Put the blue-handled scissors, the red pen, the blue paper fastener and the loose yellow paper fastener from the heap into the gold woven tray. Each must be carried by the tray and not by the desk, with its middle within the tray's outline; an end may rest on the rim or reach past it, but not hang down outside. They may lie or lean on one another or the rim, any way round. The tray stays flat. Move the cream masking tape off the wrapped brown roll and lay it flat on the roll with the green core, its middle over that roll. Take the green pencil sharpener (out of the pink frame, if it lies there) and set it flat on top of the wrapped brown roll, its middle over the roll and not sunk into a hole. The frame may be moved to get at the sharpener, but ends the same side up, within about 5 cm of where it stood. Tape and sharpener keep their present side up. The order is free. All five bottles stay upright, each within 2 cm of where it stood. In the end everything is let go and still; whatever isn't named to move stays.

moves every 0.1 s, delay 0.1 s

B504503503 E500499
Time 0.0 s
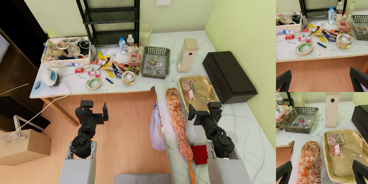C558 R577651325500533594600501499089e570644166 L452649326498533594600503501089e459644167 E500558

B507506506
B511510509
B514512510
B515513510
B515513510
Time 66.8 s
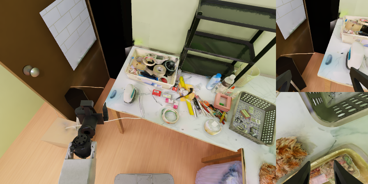C558 R683688274499600500584500554034e637622177 L449651327498533594600503501090e456646167 E500558

R484494533503494501500
R482496533503493501500
R481498533503493502500
R482497533503493502500
R483496534503494501500e509497521
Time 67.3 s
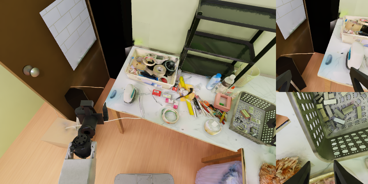C558 R673687289496600504578500563034e640622185 L449651327498533594600503501090e457646167 E500558

R485495534503494501500e510496521
R485495532503493501500
R485496533503494502500
R483497533503494502500
R482498533502494502500
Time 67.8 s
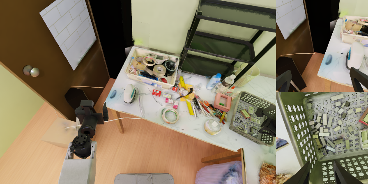C558 R665686304493600507570499571034e643622196 L449651327498533594600503501090e457646167 E500558

R483496533503494502500e504499525
R482496533503494502500e504498526
R485495533503493502500
R485494534503493502500
R483495534502494502500
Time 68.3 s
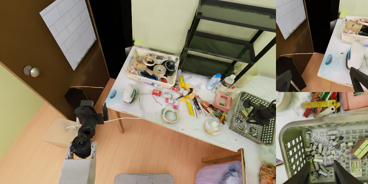C558 R655687319488599510561500579034e643623208 L449651327498533594600503501090e457646167 E500558

R482496533502494502500
R483496533503494502500
R482497532503494503500
R481503532502494503500e494501530
R482506530501494503500e493501529
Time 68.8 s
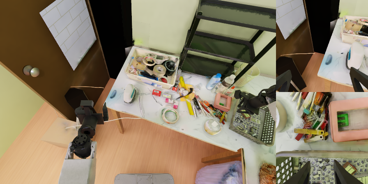C558 R645687335483598511551499586034e640625222 L449651327498533594600503501090e457646167 E500558

R487505526502495502500
R491508518502497502500
R494511512
R496512507
R495511505500499501500
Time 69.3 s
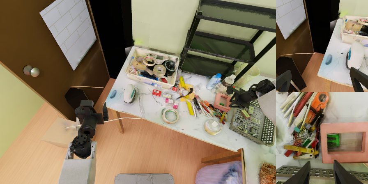C558 R641691344480597512547499588034e637627231 L449651327498533594600503501090e457646167 E500558

R495509504
R497508504
R498505505500499500500
R497506505
R497506504501499500500
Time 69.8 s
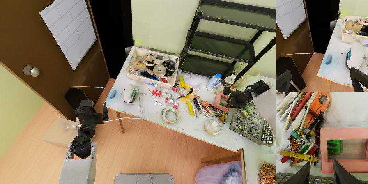C558 R639695345479597511546500589034e634628233 L449651327498533594600503501090e457646167 E500558

R497504503
R498503501
hold
hold
hold
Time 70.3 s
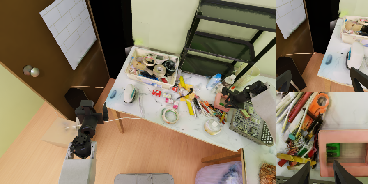C558 R639696346479597512545499589034e633628234 L449651327498533594600503501090e457646167 E500558

hold
R500508500500498501500
R501515499499497501500
R501516499499498501500
R499509500
R499506501
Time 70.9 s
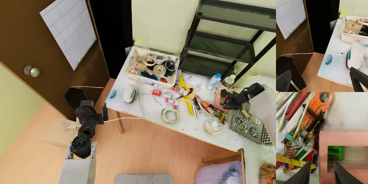C558 R639701345477597510542500591034e632629235 L449651327498533594600503501090e457646167 E500558

R500507501
R499508501
R498508500
R498508500
R499507500
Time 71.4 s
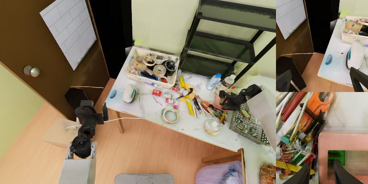C558 R638705346477597510542500591034e631630236 L449651327498533594600503501090e457646167 E500558

R499506500
R499503500
hold
hold
hold
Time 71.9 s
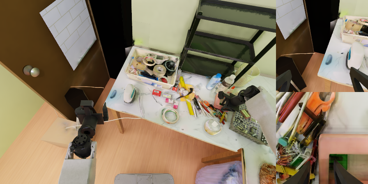C558 R638707346477597510542500591034e630630236 L449651327498533594600503501090e457646167 E500558

R501500500500499500466
R501499500500499500466
R501499500500500500480
R500500500500500500489
R500500500500500500489
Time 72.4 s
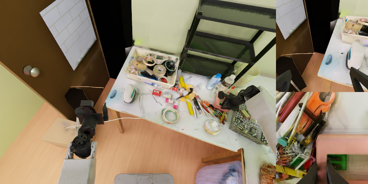C558 R638707346477597510541500591013e630630236 L449651327498533594600503501090e457646167 E500558

R501500500500500500489
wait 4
R500486500
R500473500
R497466499
R499465497
R490474490
R480485483
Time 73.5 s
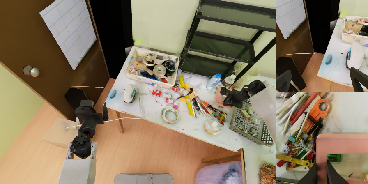C558 R636694346477597511541499591013e633628233 L449651327498533594600503501090e457646167 E500558

R473496477499501500490
R470501476
R469502477
R469501478
R470499479
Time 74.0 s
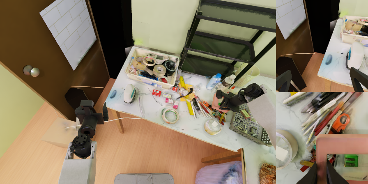C558 R622691336478597510541500591013e635630222 L449651327498533594600503501090e457646167 E500558

R471499480
R472500480
R471500480e500501483
R470501479e500501483
R472500479499501500490
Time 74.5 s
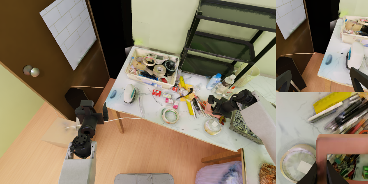C558 R608689328478597512542499591013e634632214 L450651327498533594600503501090e457646167 E500558

R471501478
R471501479
R470501479
R469501479
R470501479
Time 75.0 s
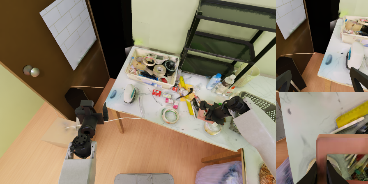C558 R594689318478597511543500590013e631633207 L450651327498533594600503501090e457646167 E500558

R470501480e484511482
R470501480e481513482
R466503478500501502490
R472513481
R481522485
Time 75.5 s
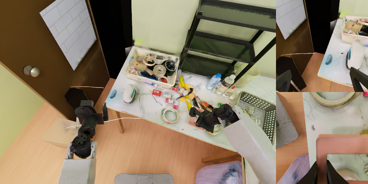C558 R581690311477597512543499590013e625638201 L450651327498533594600503501090e457646167 E500558

R487522489
R492520493e477512490
R497517497e476512492
R495516497
R497513497
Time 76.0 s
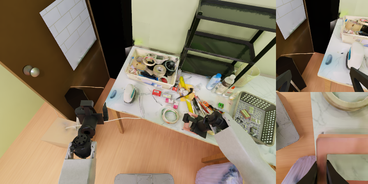C558 R576700307478597511543499590013e617642197 L450651327498533594600503501090e457646167 E500558

R501510499
R501509499e487506497
R500508498e485507496
R497508498
R497509497
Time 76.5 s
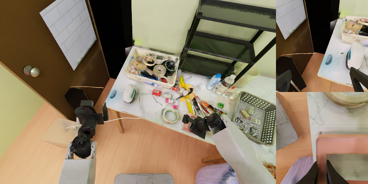C558 R577704308478597512544498590013e612644196 L450651327498533594600503501090e457646167 E500558

R500506498
R500503499
Re494502498
Re494502498
R498500498
